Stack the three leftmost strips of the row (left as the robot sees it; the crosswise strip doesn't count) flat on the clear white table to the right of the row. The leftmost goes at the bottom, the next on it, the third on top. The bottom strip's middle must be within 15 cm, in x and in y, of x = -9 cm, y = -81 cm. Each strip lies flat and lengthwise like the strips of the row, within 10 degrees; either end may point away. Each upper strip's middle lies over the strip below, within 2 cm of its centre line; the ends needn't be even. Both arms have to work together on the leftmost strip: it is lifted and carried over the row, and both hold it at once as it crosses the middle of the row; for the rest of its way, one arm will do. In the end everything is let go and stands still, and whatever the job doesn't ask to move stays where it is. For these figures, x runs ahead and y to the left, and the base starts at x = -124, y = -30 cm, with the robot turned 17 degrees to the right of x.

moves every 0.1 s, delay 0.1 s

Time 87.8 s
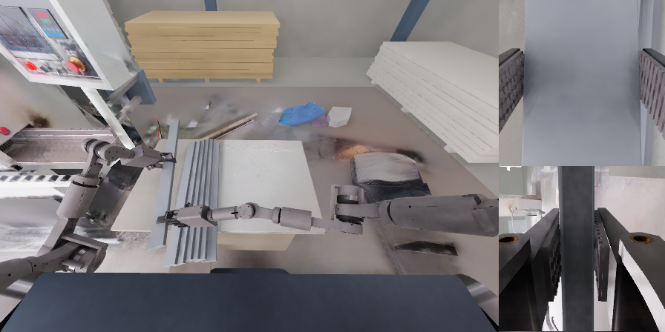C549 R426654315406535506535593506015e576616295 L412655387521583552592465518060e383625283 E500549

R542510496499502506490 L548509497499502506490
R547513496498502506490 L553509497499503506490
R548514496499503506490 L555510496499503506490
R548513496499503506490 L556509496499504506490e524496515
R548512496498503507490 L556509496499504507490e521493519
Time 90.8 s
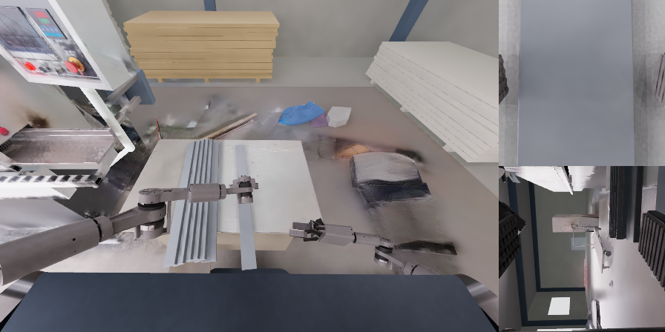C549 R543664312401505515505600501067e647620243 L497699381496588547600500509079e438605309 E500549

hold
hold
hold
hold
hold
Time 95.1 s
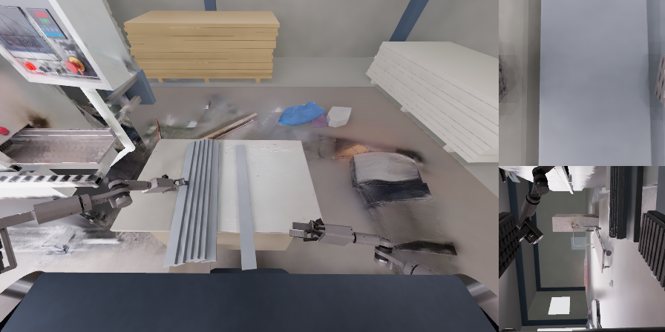C549 R543664312401505515505600501067e647620243 L415695382535578552588454509071e346603283 E500549

L500500500500500500460
L500500500500500500460
L500501500500500500460
L500500500500500500460
L499493500
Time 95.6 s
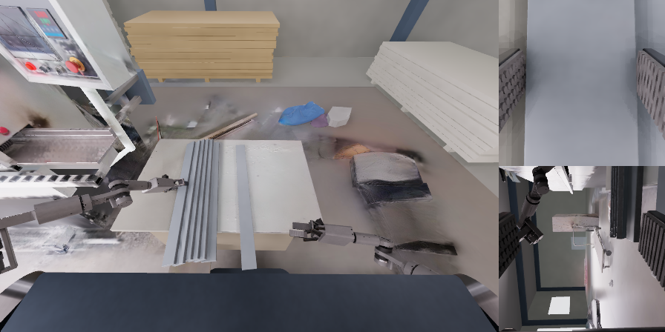C549 R543664312401505515505600501067e647620243 L415695382535578552588454509060e346602283 E500549

L498486500
L498478499500499501490
L498472500
L503470502499500505490
L506471502499500510490
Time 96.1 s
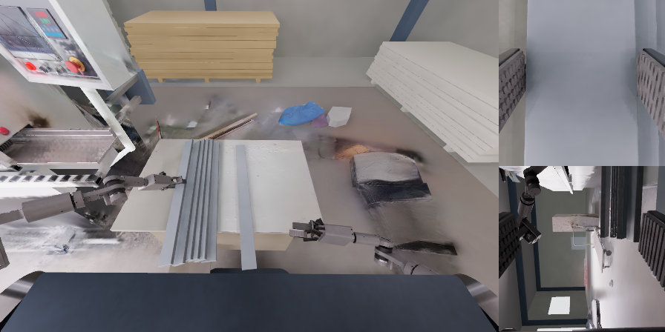C549 R543664312401505515505600501067e647620243 L414687380532580551590458511060e343600283 E500549

L510474504500501509490e508501514
L509480503500501507490
L506488502
L504495502
hold
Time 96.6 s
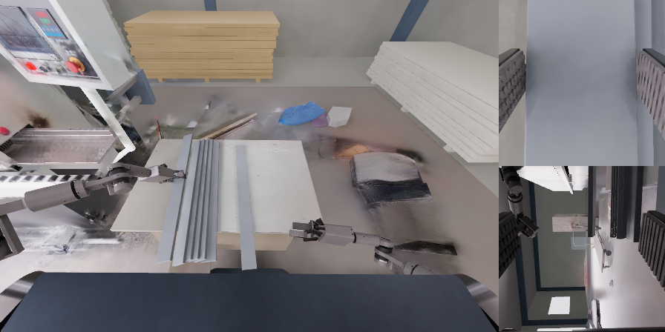C549 R543664312401505515505600501067e647620243 L416677381521584550595470511060e346599290 E500549

hold
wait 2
L511500500500500501490
L521501500500500503490
L539501500499501504490
L552502500499501506490
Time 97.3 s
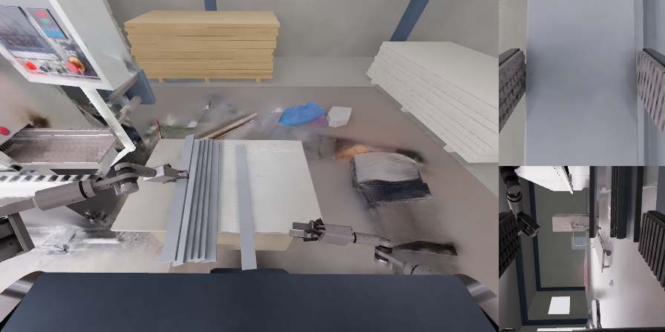C549 R543664312401505515505600501067e647620243 L421678381518585550596474511060e352601293 E500549

L560501501500502506490
L562501501500502506490
L563500501500501507490e567516523
L563501500499501507490e571512520
L565502498499502506490
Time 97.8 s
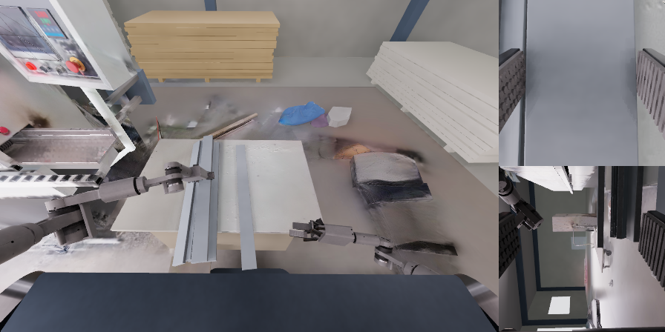C549 R543664312401505515505600501067e647620243 L455680381505588548599488511060e386609307 E500549

L563500500500502507490
L562500500499501507490
L562501500499501507490
L558505500500501507490
L553509500500501507490
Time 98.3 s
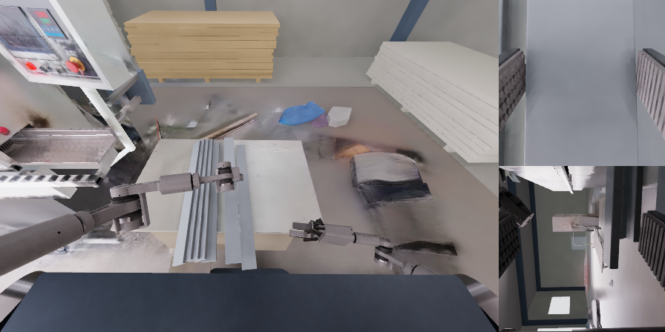C549 R543664312401505515505600501067e647620243 L483681381495588546600501510060e419607314 E500549

L534518499500501504490
L517524499
L505520499e512494499
L500512500e505494503
L500507502
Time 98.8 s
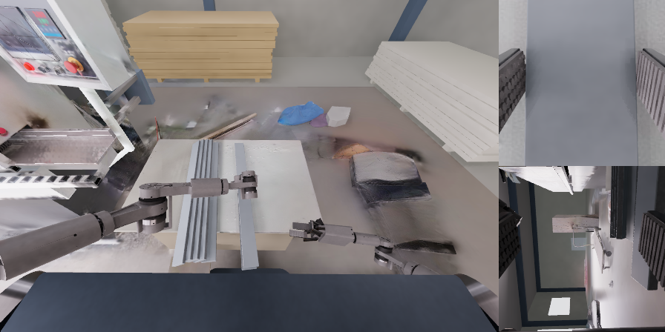C549 R543664312401505515505600501067e647620243 L497692380492588546599504510060e439602311 E500549

L499507501
L499505500500500501521
L500502500500500501521
L500500500500500500520
L500500500500500500509e498497504
